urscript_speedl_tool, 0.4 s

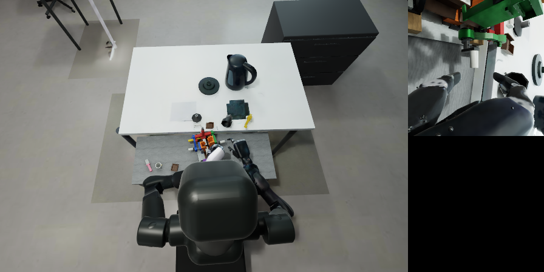R 131 1050 404, -53 62 58, -15 -74 66, 42, tips -1 94 169, -4 157 182, -10 98 117, -31 99 119, -48 100 120. L 47 976 368, -18 34 92, 97 -7 21, 13, tips -6 115 156, -7 156 166, 8 110 110, 33 113 109, 41 114 111. Camera 1092, -1 92 40, 100 2 0

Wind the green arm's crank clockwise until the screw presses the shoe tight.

speedl(in_tool([-0.002, 0.002, 0.000, 0.00, -0.01, -0.01]), a=5) # right
rq_move(141) # right
set_thumb([0.000, 0.000, 0.000]) # right
set_index([0.000, 0.000, 0.000]) # right
set_middle([0.000, 0.000, 0.000]) # right
set_ring([0.000, 0.000, 0.000]) # right
set_little([0.000, 0.000, 0.000]) # right
speedl(in_tool([-0.030, -0.002, 0.018, 0.09, 0.11, 0.13]), a=5) # left
rq_move(255) # left
set_thumb([0.000, 0.000, 0.000]) # left
set_index([0.000, 0.000, 0.000]) # left
set_middle([0.000, 0.000, 0.000]) # left
set_ring([0.000, 0.000, 0.000]) # left
set_little([0.000, 0.000, 0.000]) # left
